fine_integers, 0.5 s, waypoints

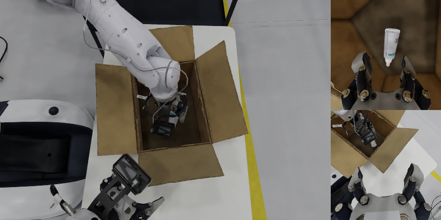R 431 -189 292, 51 50 -70, 70 -72 0, 107. L 521 43 84, 18 -19 -96, -91 33 -24, 75. Camera 482 -195 813, 1 33 -94, 100 -4 0
43109,-18856,29181,-24635,-10000,-10286,10680,52123,4284,8396,-17512,25267,-4083,7535

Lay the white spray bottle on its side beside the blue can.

43115,-18851,29192,-24635,-9989,-10283,10680,52167,4149,6740,-17421,25346,-4123,7629
